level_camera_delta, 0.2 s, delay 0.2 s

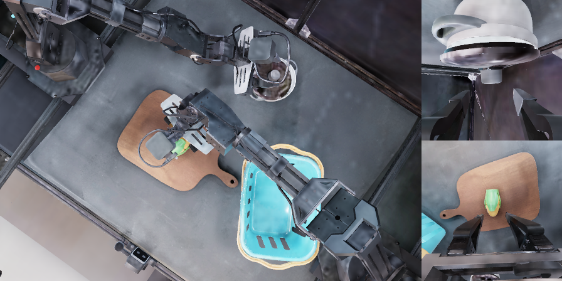R -65 832 83, -24 95 -19, -66 -1 75, 52. L 156 799 235, 86 50 -10, 11 0 99, 55. Camera 912, 0 100 8, 100 0 0

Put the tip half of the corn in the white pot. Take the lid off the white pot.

R502524496499500499501 L503520499500500501499
